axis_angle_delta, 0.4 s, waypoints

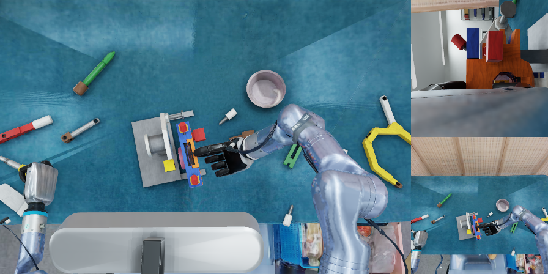R 355 -9 163, 16 99 -1, -1 -1 -100, 35, tips -17 92 118, -34 117 143, -35 76 91, -47 74 74, -61 70 60. L 309 441 39, 21 49 -84, 92 -39 0, 25, tips 8 95 117, 30 113 145, 31 83 91, 43 84 73, 56 79 58. Camera 235 -33 1152, 16 0 -99, 1 -100 0

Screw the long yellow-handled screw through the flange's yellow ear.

right position: 1.0 1.3 -0.1; rotation: 0.04 -0.59 -0.81 1.0; gripper: 0.0; thumb: 0.0 0.0 0.0; index: 0.0 0.0 0.0
left position: 0.0 0.0 0.0; gripper: 0.0; index: 0.0 0.1 0.0
